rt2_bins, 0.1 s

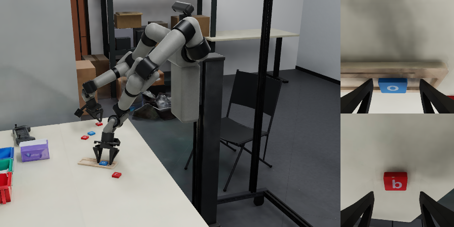R 395 -409 39, -29 -9 -95, 30 -95 0, 57. L 457 91 17, 24 30 -92, -79 61 -1, 58. Base. Camera 731 1684 830, -33 -88 -34, -94 35 0

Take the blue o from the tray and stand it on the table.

0 128 128 128 128 128 128 90 128 128 128 128 128 128 98 128 128 128
